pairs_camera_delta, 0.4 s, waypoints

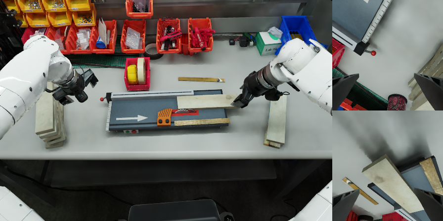R 259 -59 949, -34 29 89, -53 73 -44, 81. L -306 -66 930, -2 25 97, -78 60 -17, 81. Camera 874, -4 -57 -82

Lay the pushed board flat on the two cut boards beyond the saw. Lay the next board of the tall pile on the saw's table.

R: position x=-66 y=-10 z=+11 rotation rx=-0.6 ry=-15.0 rz=-22.7 | L: position x=-127 y=+16 z=-10 rotation rx=+1.0 ry=+2.1 rz=+20.1 grip=-1
